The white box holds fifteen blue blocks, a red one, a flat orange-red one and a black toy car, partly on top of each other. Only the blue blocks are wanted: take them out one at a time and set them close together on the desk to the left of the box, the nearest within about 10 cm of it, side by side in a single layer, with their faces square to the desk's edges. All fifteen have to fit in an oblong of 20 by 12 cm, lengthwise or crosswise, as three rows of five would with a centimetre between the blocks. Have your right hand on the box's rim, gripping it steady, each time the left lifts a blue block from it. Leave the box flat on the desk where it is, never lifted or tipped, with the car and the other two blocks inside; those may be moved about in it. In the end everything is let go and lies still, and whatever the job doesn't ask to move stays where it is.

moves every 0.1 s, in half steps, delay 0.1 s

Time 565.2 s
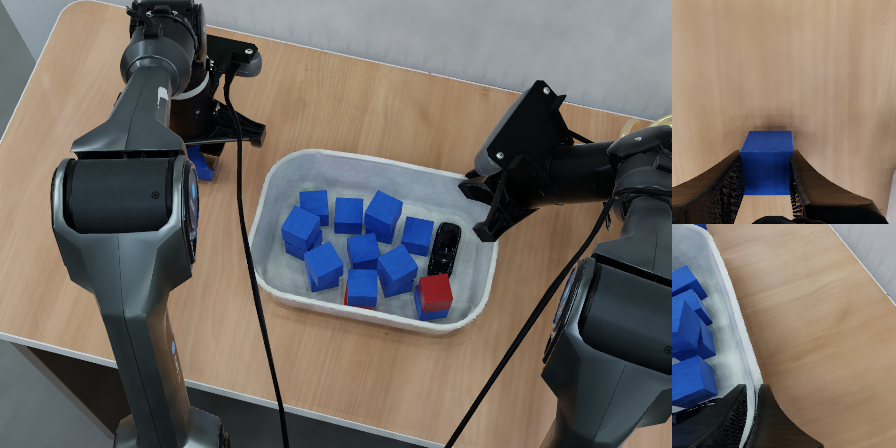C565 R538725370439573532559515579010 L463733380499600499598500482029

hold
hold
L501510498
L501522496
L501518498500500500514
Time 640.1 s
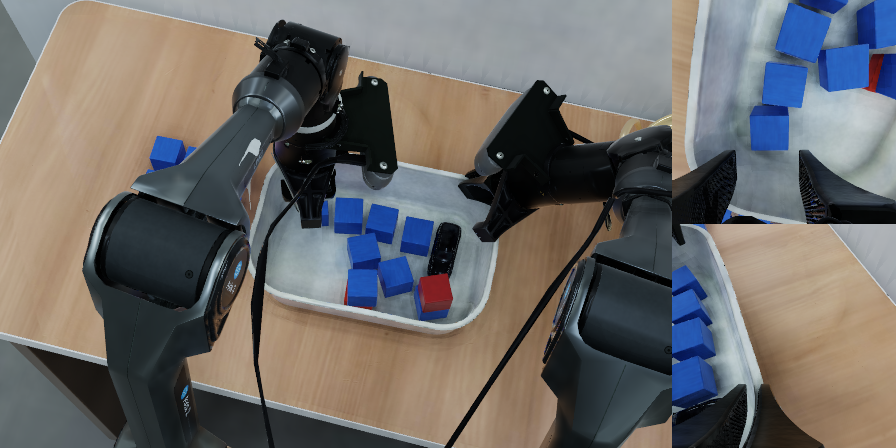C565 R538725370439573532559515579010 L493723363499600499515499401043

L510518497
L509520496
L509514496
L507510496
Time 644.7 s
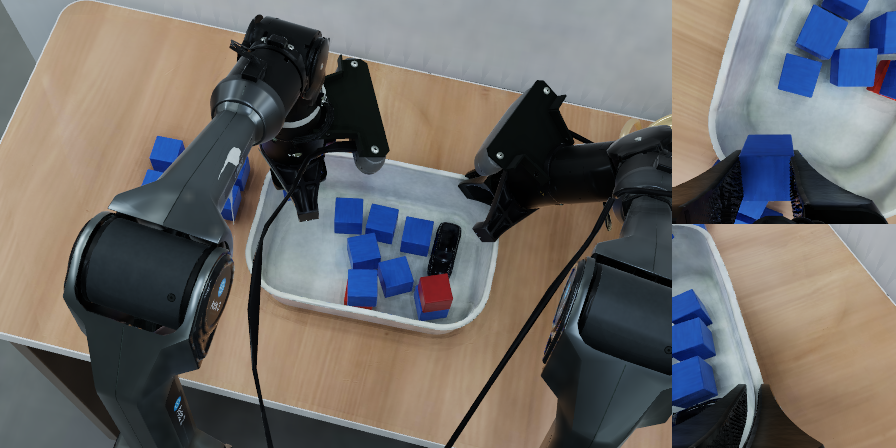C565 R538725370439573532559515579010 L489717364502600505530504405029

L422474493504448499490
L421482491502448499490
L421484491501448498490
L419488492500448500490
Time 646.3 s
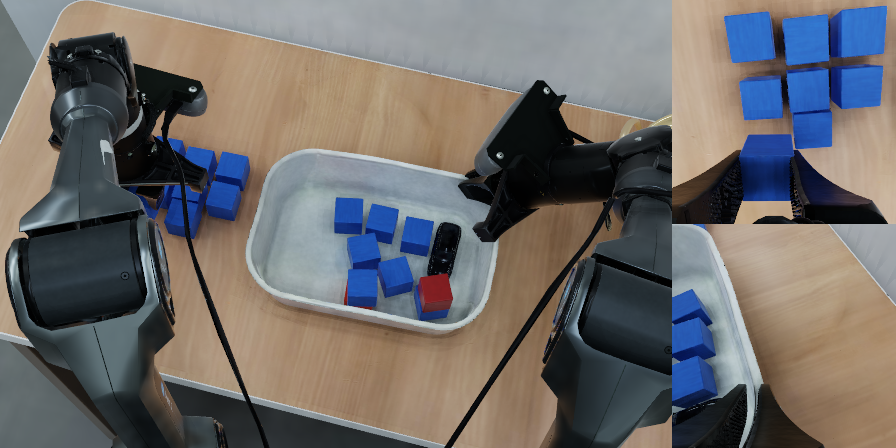C565 R538725370439573532559515579010 L450724363500600499597499477029

L488528501501492502490
L490524501
L490520501
L490518501
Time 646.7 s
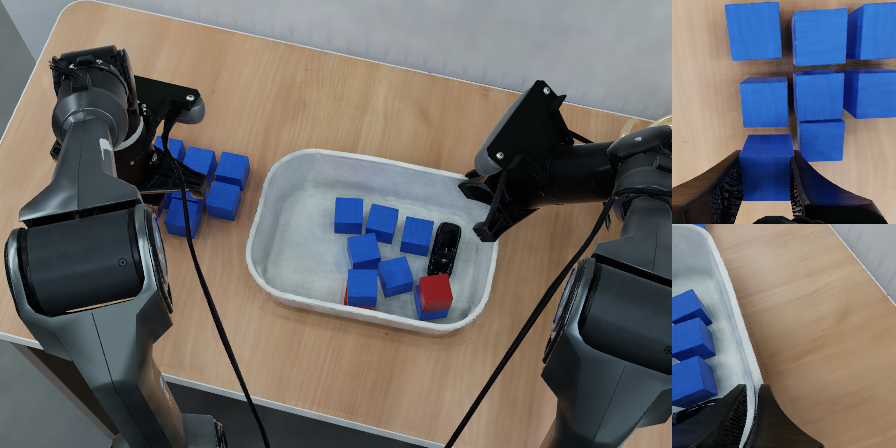C565 R538725370439573532559515579010 L449729363501600499598499480029

L490516501501496502490
L490516501
L492512500
L491506498
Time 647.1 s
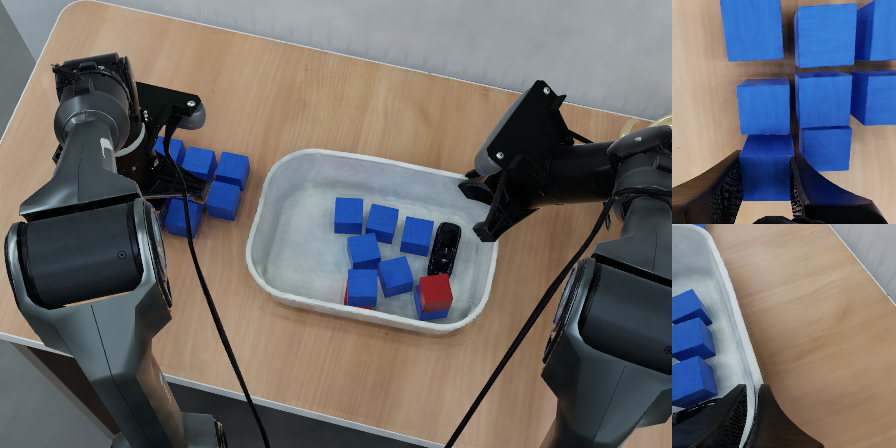C565 R538725370439573532559515579010 L449732363501600499598499481029

L492502500
L492500500
L492500500
L492500500
L492498500
L491498498
L491498498
L491498498
L492498500
L492500500
L492500500
L494498500
L494498500
L494500500
L494498500
L494498500
L494500500
L494498500
L494498500
L494498500
L494498500
L494498500
L494500500
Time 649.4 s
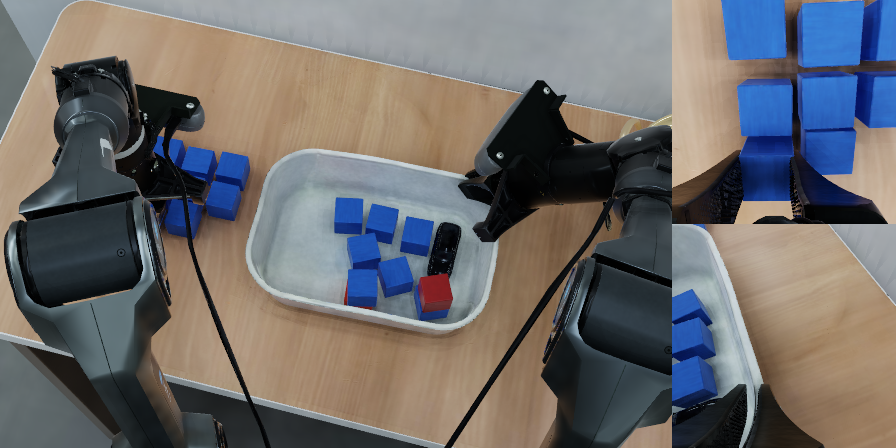C565 R538725370439573532559515579010 L449733363501600499598499482029

L496500501
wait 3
L505504505
L511508510
L510512508
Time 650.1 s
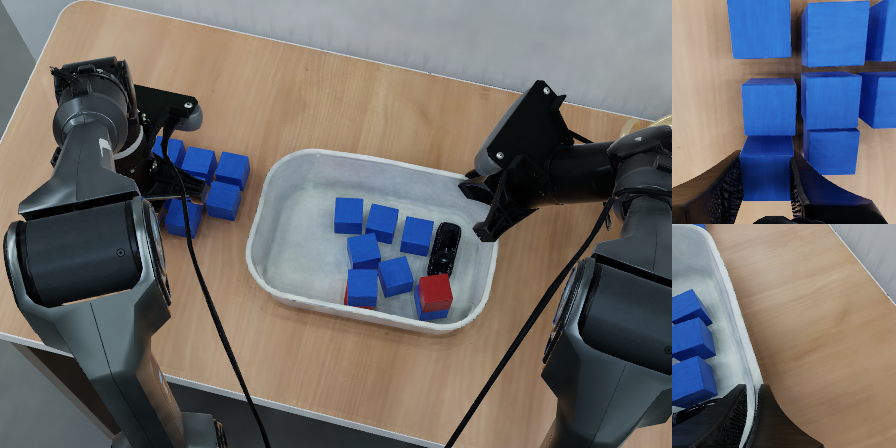C565 R538725370439573532559515579010 L448733363500600499598500483029

L508514506
L505510505500500500514
L504506501498500501506
L504504499
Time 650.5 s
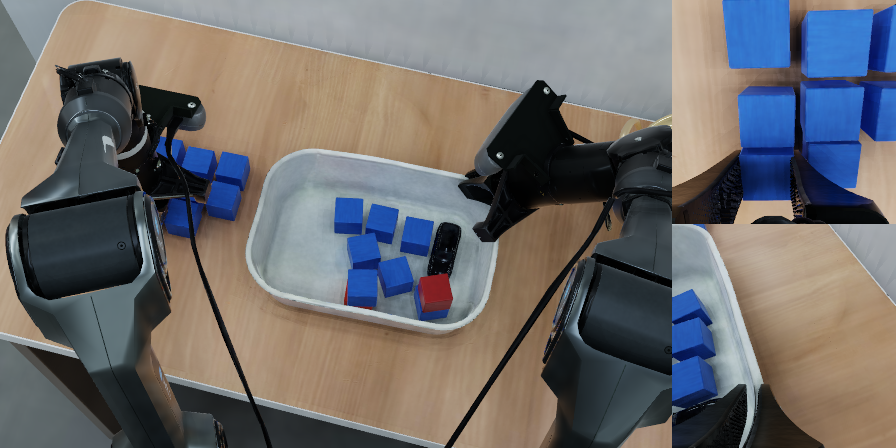C565 R538725370439573532559515579010 L449734364500600499599500483033

L504502499
L504502501
L504502501
L504502499
L504480501
L504458501
L511436501500506500500
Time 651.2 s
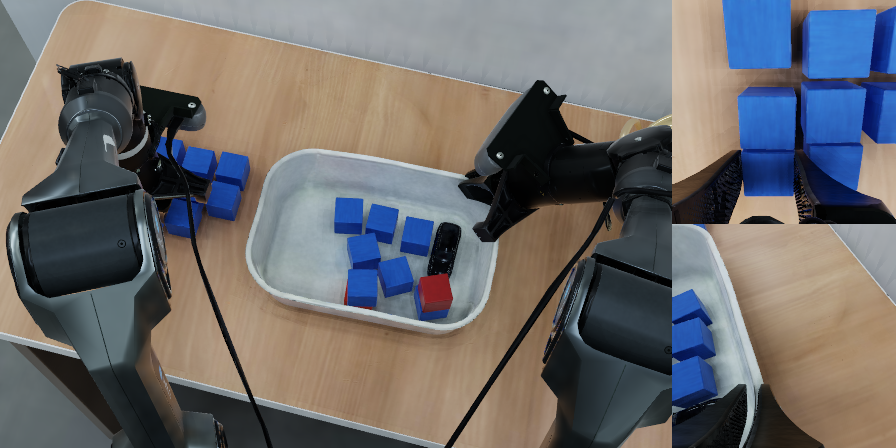C565 R538725370439573532559515579010 L449734364500600499599500484035

L518420499500508500500
L537428499500522500506
L550442495500532500506
L561460495500542500500
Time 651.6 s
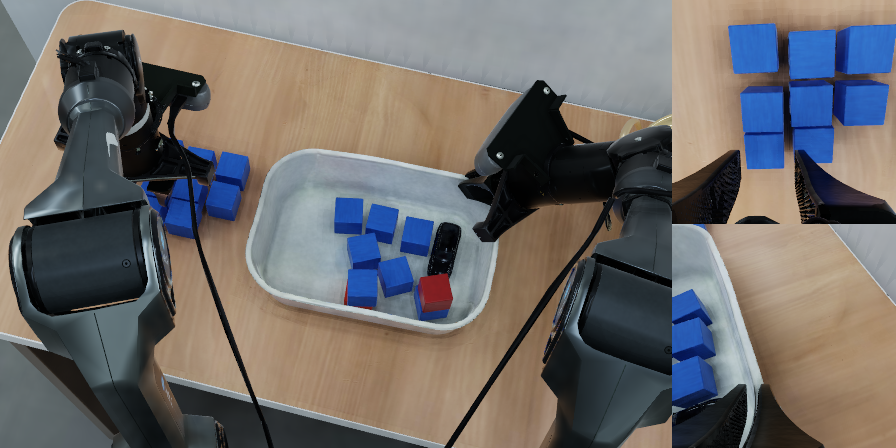C565 R538725370439573532559515579010 L452725365499600499598500479038

L563470494500548500500
L565476496502552499500
L565478496502552499500
L565482496502552499500
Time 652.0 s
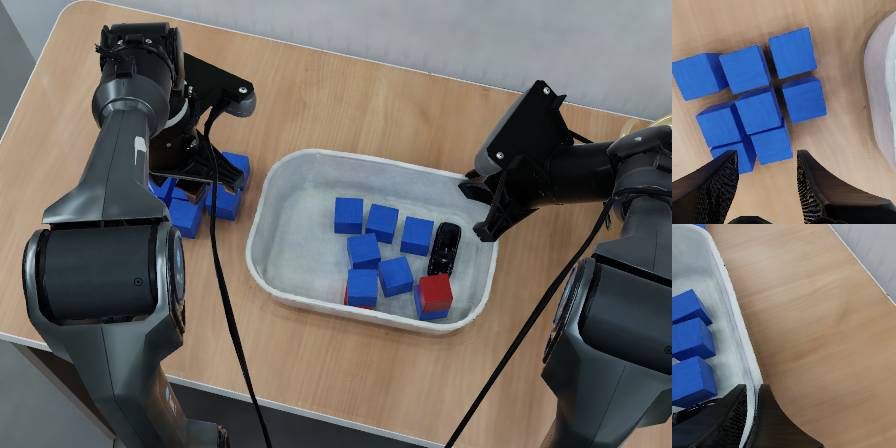C565 R538725370439573532559515579010 L461721364499600499590500456040

L564486494502552499500
L566488493500552500500
L566488493500552500500
L566490493500552500500
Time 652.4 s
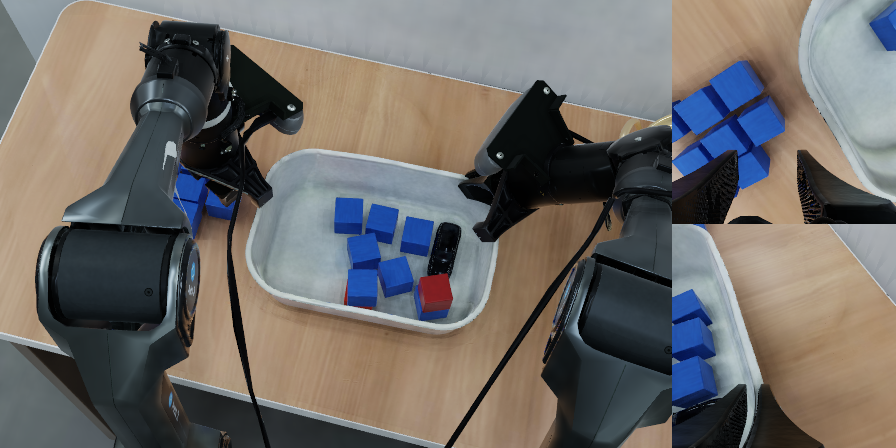C565 R538725370439573532559515579010 L471721364500600500575500433040

L566490493500552500500
L565492496500552500500
L565494496500552500500
L565496496498550501500
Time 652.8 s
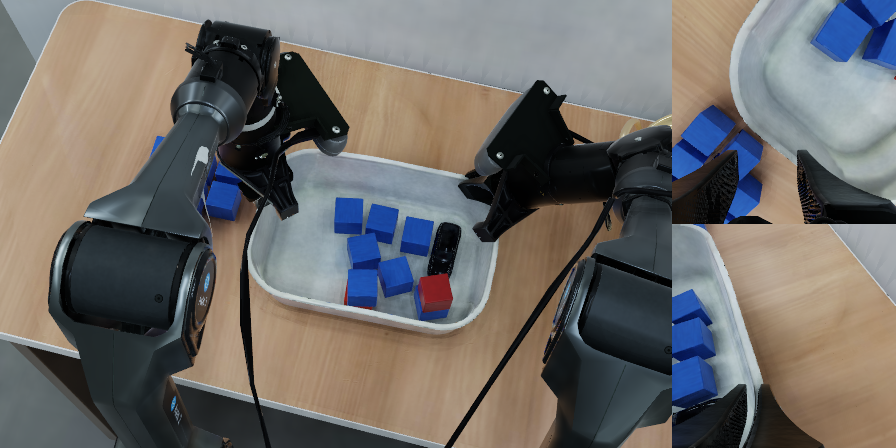C565 R538725370439573532559515579010 L481720363500600501554501416040

L564500494498550501500
L564504494496552501500
L564506494496552501500
L561510495496548501500
